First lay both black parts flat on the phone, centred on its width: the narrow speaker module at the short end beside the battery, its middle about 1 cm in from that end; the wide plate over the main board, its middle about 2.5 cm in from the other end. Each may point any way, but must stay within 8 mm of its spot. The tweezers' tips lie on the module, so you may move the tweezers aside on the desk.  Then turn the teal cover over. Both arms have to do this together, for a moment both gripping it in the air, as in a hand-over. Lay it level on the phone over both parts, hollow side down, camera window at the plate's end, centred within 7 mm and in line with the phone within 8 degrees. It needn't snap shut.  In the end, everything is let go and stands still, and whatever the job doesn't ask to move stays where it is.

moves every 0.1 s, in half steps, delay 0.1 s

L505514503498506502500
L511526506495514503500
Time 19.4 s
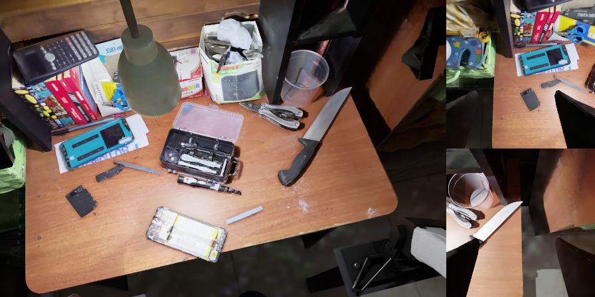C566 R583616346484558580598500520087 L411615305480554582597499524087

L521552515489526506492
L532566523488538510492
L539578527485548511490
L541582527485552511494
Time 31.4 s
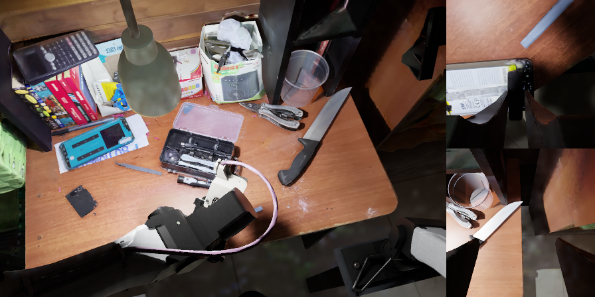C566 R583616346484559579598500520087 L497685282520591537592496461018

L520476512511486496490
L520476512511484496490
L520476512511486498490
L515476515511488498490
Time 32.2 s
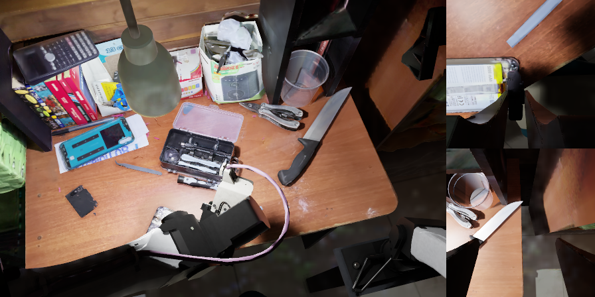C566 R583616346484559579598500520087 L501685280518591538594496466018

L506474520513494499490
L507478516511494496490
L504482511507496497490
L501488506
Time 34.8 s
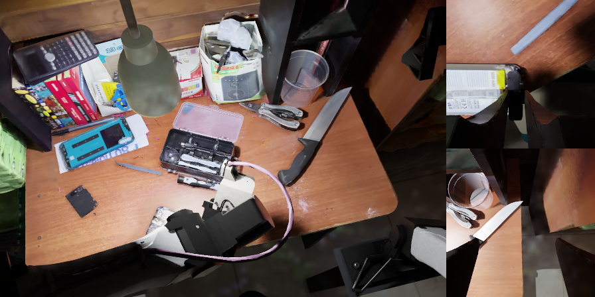C566 R583616346484559579598500520087 L501685282515590542595499468018

L493514496
L495510497
L493508496
L495506497
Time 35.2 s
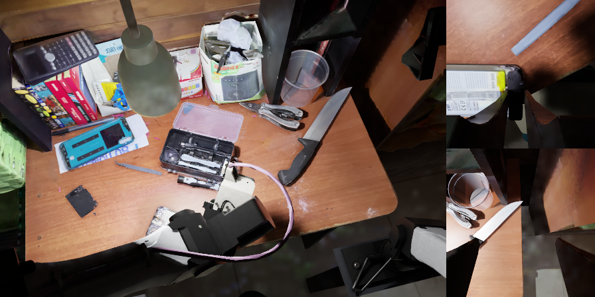C566 R583616346484559579598500520087 L501687282514590541595500468018

L496504497
hold
hold
hold
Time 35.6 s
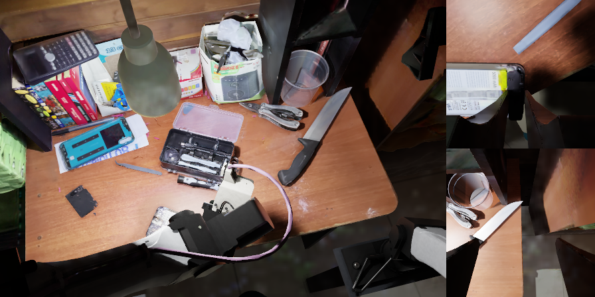C566 R583616346484559579598500520087 L500687282513590541595501468018

hold
L500500500500500500520
L500500500500500500520
L500500500500500500515
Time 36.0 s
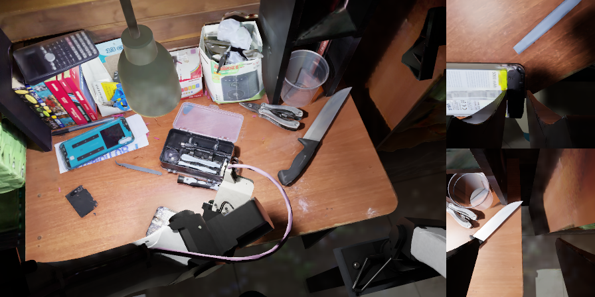C566 R583616346484559579598500520087 L500687282513590541595501468029

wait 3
L502480500504500493500
L505458503507500487500
L490444510510492482500
L472438519512484480500
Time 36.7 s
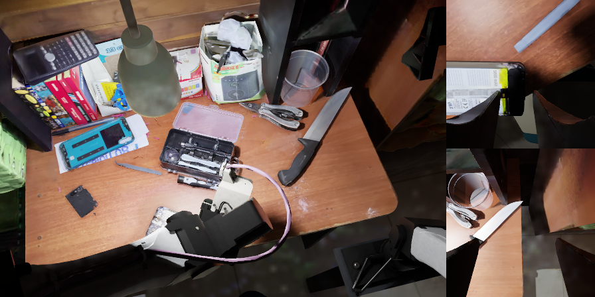C566 R583616346484559579598500520087 L500685282515589542595499468036

L440460522509476488505
L419482528503468495505
L413496527502466500500
L413496527502466500500
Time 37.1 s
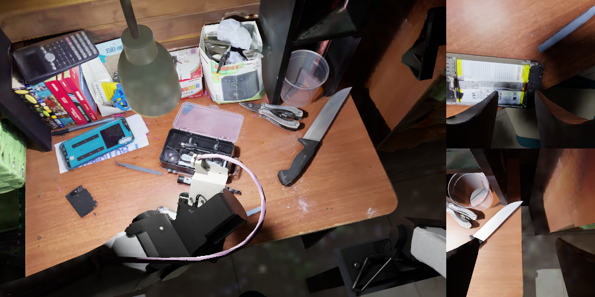C566 R583616346484559579598500520087 L489680285514587547598494482041

L413494527502464500500
L415494527502466498500
L415496525502466498507
L413498525502466500507
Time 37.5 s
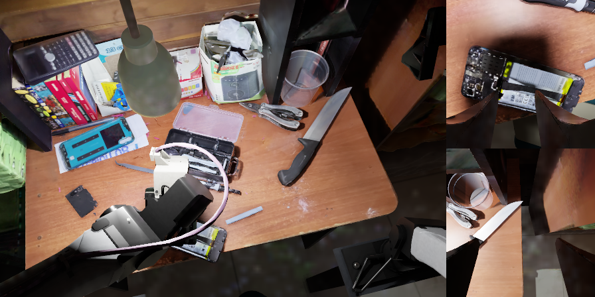C566 R583616346484559579598500520087 L477681289505587549600494499042

L418496522502470500500
L416498521502470500500
L414498521500470502500
L419498518500474502500
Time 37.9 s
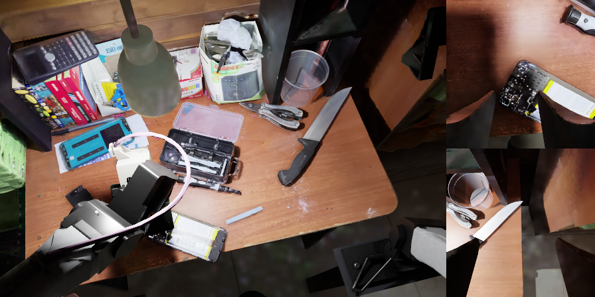C566 R583616346484559579598500520087 L462681294495587550598494520047

L421498518500474500506
L421500518500474500506
L426498519500476498500
L426500519500478498500
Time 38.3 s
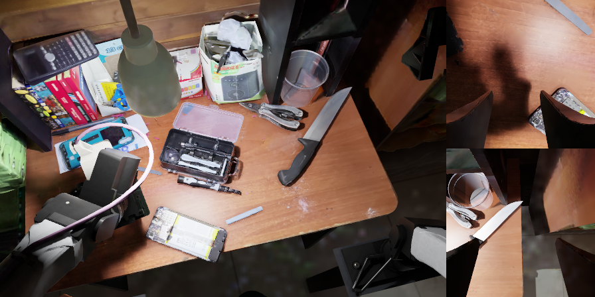C566 R583616346484559579598500520087 L446682298483587547591496542053

L425502519498476498500
L426504519498478500500
L432502521498480498507
L442496523502484498507
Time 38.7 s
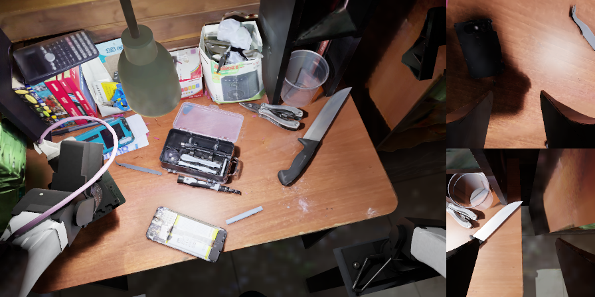C566 R583616346484559579598500520087 L434684300475587542583497555054

L452490525502486498500
L462484527504490499500
L468482528507492497500
L480478528509498498500
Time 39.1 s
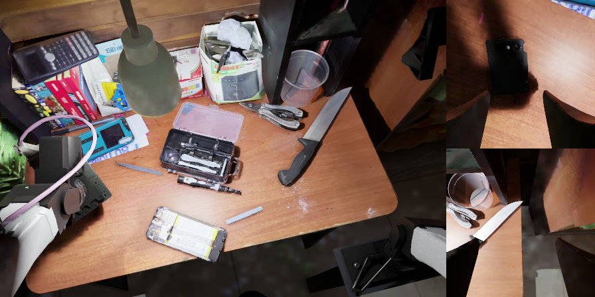C566 R583616346484559579598500520087 L425686300471588537577499564060

L484478527509498498500
L484478527509498498500
L482480529509498498500
L480480526506498499500
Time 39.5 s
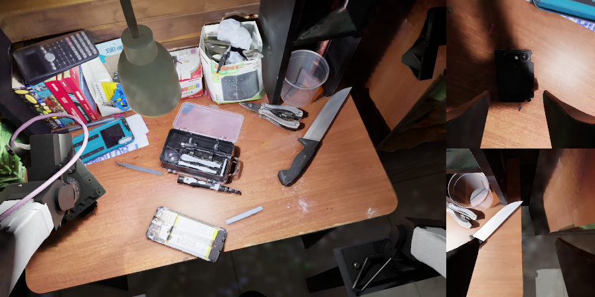C566 R583616346484559579598500520087 L423686301469588537574498567060

L480480526506498499500
L480478526508498500500
L486478526509498498500
L491478525509500498500
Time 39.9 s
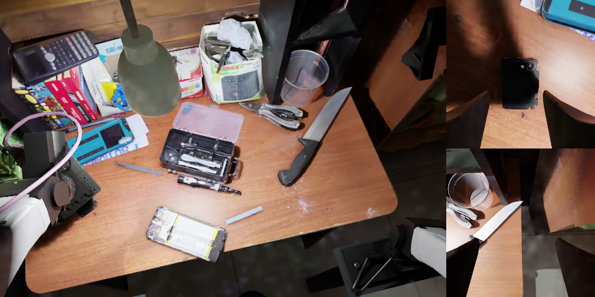C566 R583616346484559579598500520087 L420686302468588535572498569060

L495478523509502498500
L495478523508502500500
L497478522508502500500
L497478522506502499500
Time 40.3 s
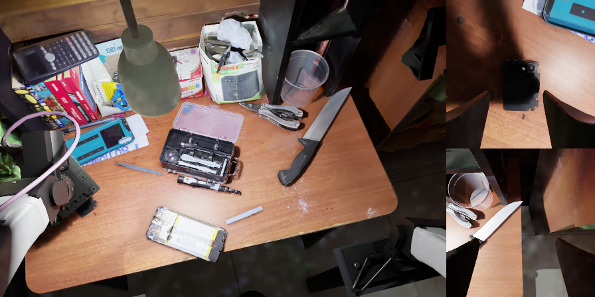C566 R583616346484559579598500520087 L419686303468588536572498569060

L496482518506502499500
L498490510
hold
hold
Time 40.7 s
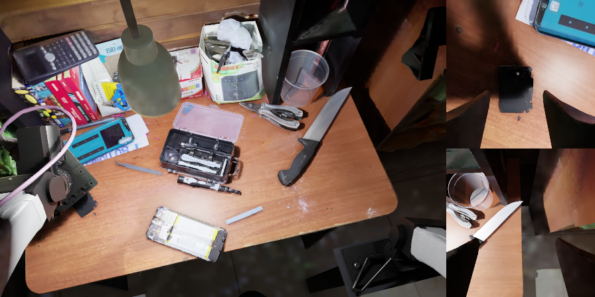C566 R583616346484559579598500520087 L419684305468587538572496569060

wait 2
L502508500496502499500
L504518499494502499500
L505520497492502498500
L505522495492502498500
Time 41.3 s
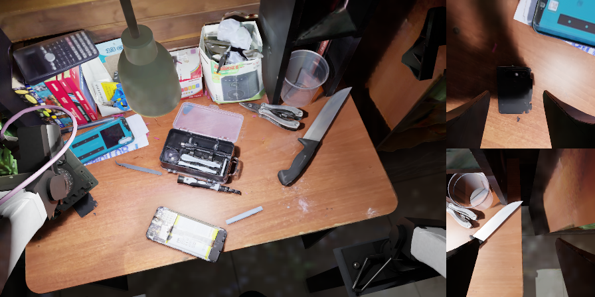C566 R583616346484559579598500520087 L419685305469588537573497568060

L505522495492504498500
L505522495492504498500
L506522493492502498500
L506522493492502498500
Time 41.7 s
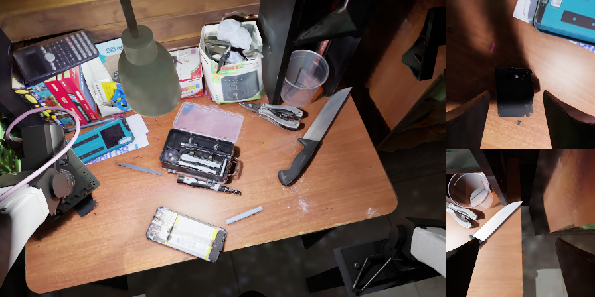C566 R583616346484559579598500520087 L420687305470589535574498568060

L506520493492502498500
L506518491492500498500
L504514493
L503510495
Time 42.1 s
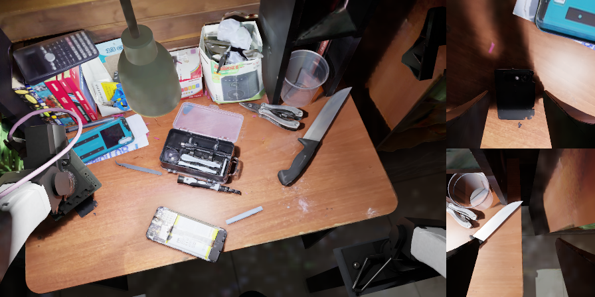C566 R583616346484559579598500520087 L420689305471590533574499568060

L503510495
L503510495
L504510493
L504510493
L504510493
L504510493
L504510493496500499471
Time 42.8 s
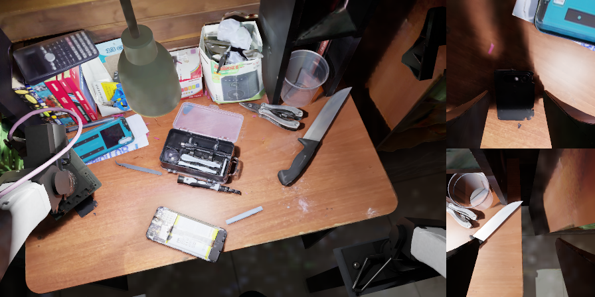C566 R583616346484559579598500520087 L420689305471590533574499567060

L502510492496500499471
L504510491496500499483
L504510491496500499489
L504510491496500499489
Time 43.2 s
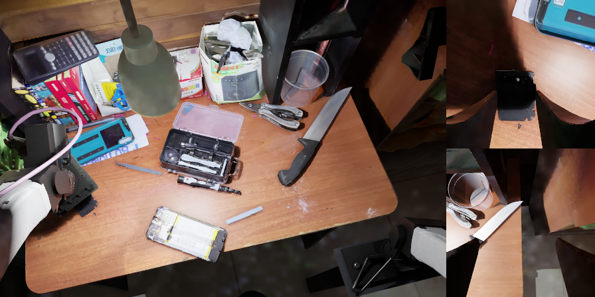C566 R583616346484559579598500520087 L420689305471590533574500568043

L502510490496500499489
L500484498504500501490
L499458506512500501490
L509438508520506502490
L519424514528514504490
L544442505522528505490
L567470492509542504490
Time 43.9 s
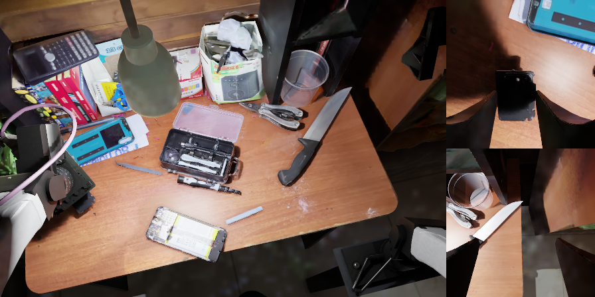C566 R583616346484559579598500520087 L422680307471585544577493564043

L578494478502550502490
L579508465495552503490
L579510465495554503490
L578508467497554504490
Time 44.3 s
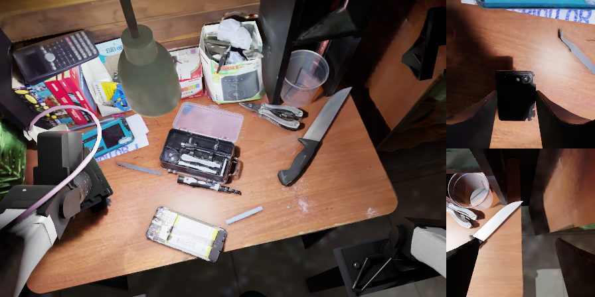C566 R583616346484559579598500520087 L433679305481584550589494544043

L576508467497554504490
L576508467497552504490
L576510467495552503490
L575510465495552503490
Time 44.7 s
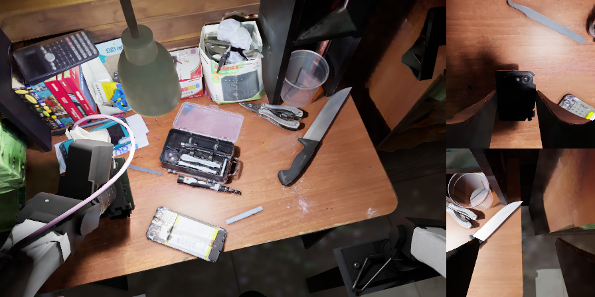C566 R583616346484559579598500520087 L447680302495585553598495517043

L573510464497552504490
L566510467497548504490
L549508471497538504490
L539508478497532504490
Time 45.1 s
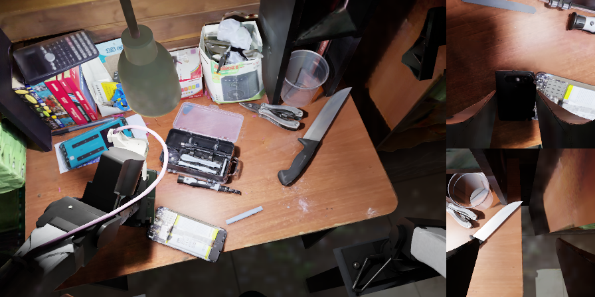C566 R583616346484559579598500520087 L460681298507586551600497491043

L535508481497528504490
L532506482498524502490
L530502486500522500490
L527500489502518500490
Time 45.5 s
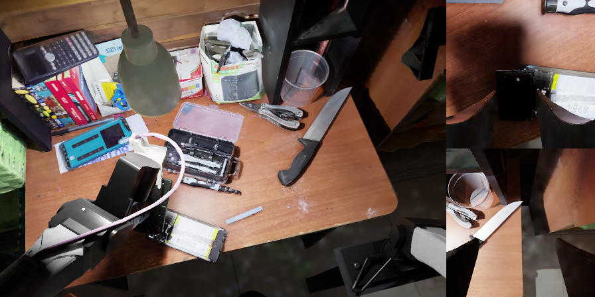C566 R583616346484559579598500520087 L465682295512587548598498478043

L520500494502514500490
L517500495502512500490
L517498495502512500490
L522496494502514498490
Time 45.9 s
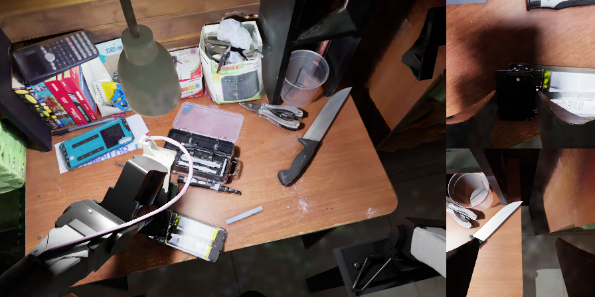C566 R583616346484559579598500520087 L468683294515587547596498473043

L522496494502514498490
L517496497502512498490
L513496499502508498490
L510494500502506498490
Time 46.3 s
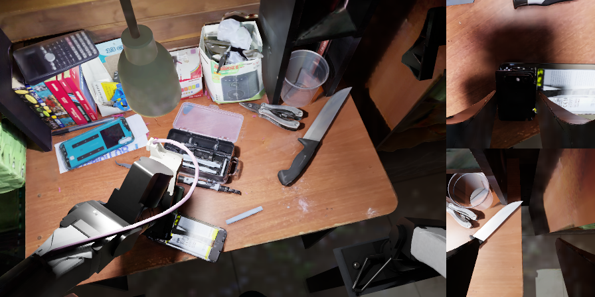C566 R583616346484559579598500520087 L470683293517587546595499468043

L510492500502506498490
L508492500
L508492502503504496490
L508492502
L506492501
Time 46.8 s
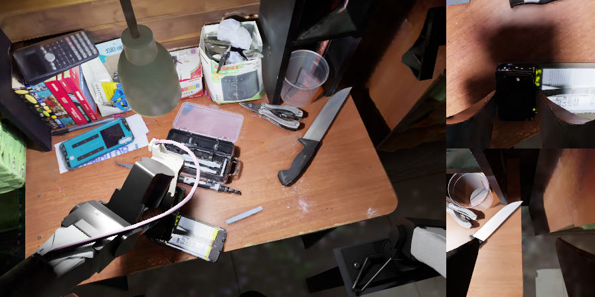C566 R583616346484559579598500520087 L470683293518587545594498467043

L504492503
L504492503
L502494502
L502496502
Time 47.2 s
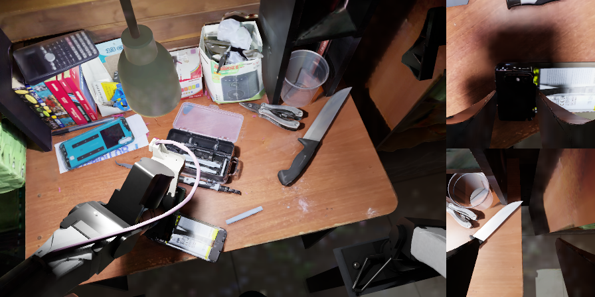C566 R583616346484559579598500520087 L471683293519587546594498466043

hold
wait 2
L502506502497500504490
L502512502495502505490
L500514502494500507490
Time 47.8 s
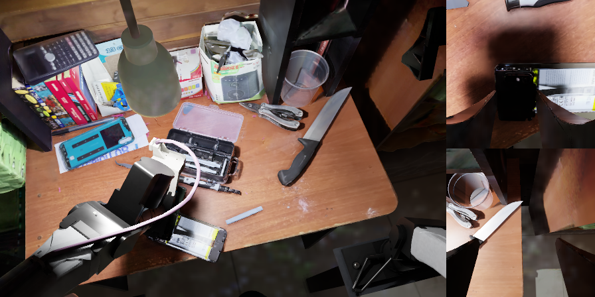C566 R583616346484559579598500520087 L471682293519587546594498466043

L496520499492500509490
L496522499492500509490
L494522499492500509490
L495520497492500507490
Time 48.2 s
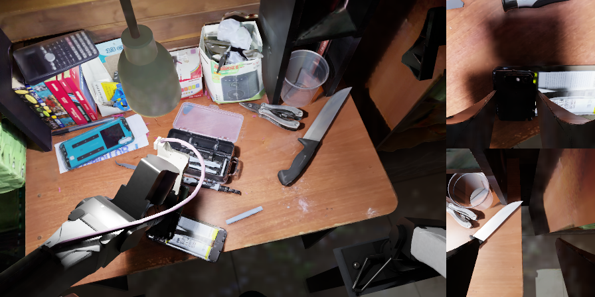C566 R583616346484559579598500520087 L472684293517589543594499465043

L495516497495500505490
L496514499495500505490
L494512499497500505490
L494510499
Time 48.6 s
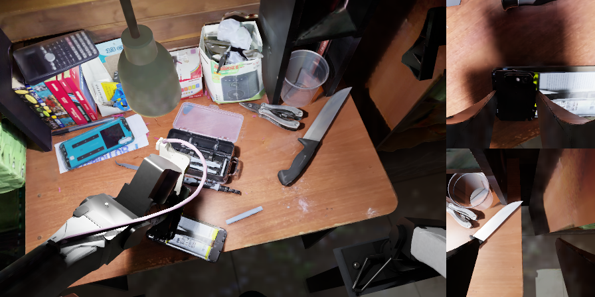C566 R583616346484559579598500520087 L472686293516590542594499465043

L494508499
L495508497
L495508497
L496508497
L496506499
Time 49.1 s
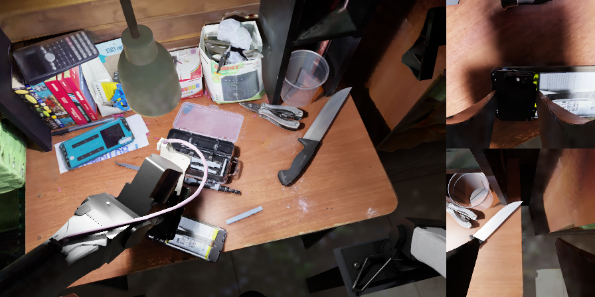C566 R583616346484559579598500520087 L472686293516590541594499465043

L496504499
L496502499
hold
hold
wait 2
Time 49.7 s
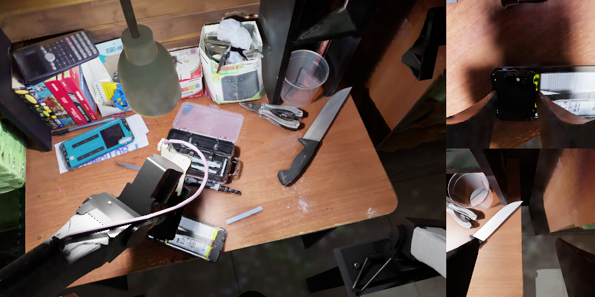C566 R583616346484559579598500520087 L471687293515590540594500465043

L498502500500500500521
L498502500500500500521
L498502500500500500515
hold
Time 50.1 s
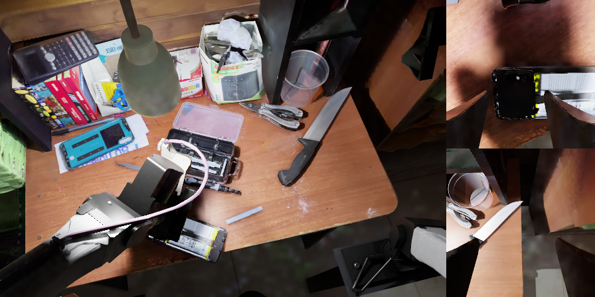C566 R583616346484559579598500520087 L471687293515590541594500465062

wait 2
L500484500505500495500
L502466502512500492500
L491452514516506491500
L477452524516510493500
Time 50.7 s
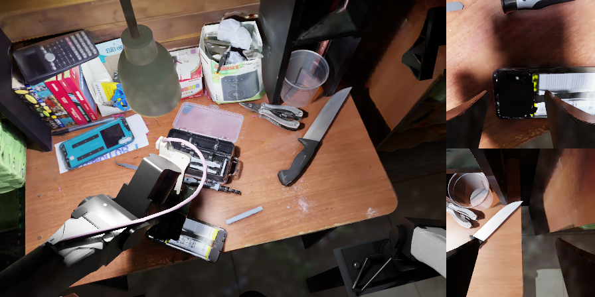C566 R583616346484559579598500520087 L472683294518588545593499464063

L456474536508522502492
L448488544502532509492
L456494542500536510495
L458496546498542512494
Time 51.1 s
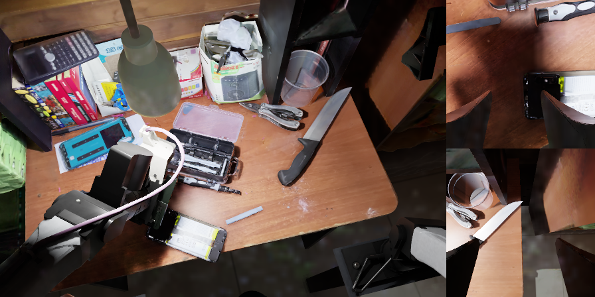C566 R583616346484559579598500520087 L463680300518586548592504460055

L455496550498544512494
L459494549500540510500
L459496549500544510494
L454496552500544510494
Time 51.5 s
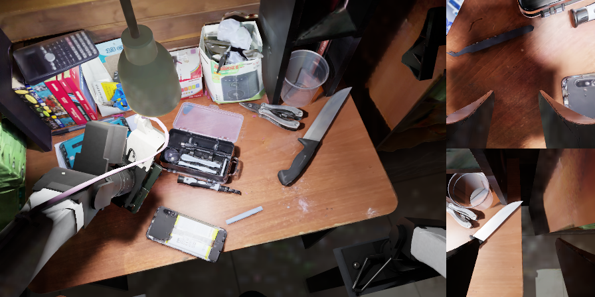C566 R583616346484559579598500520087 L454681307518588543584510446048

L457496548500540508500
L457496550500542508493
L454496554500542510494
L456498552500538508500
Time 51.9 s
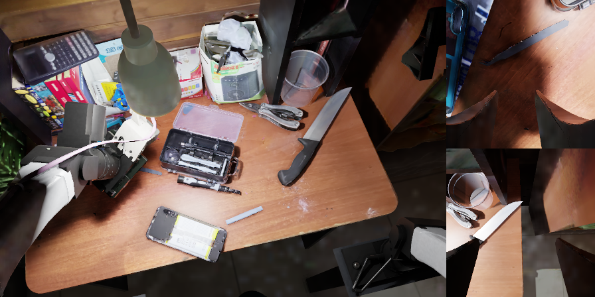C566 R583616346484559579598500520087 L444682316518591538571515431038

L461498547501536506494
L467496542501534504494
L473496539501530504500
L479496532502524502500
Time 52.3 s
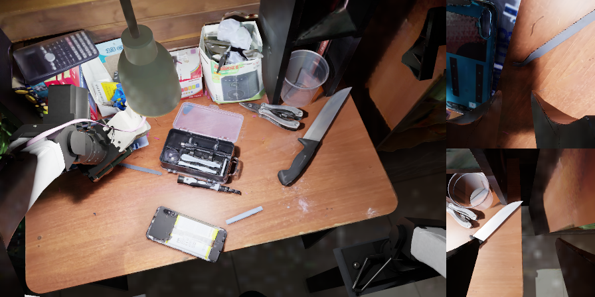C566 R583616346484559579598500520087 L437683321517592535560518422032

L484496527502520500500
L487498522500516498500
L490498518501514496500
L492498517499512496500
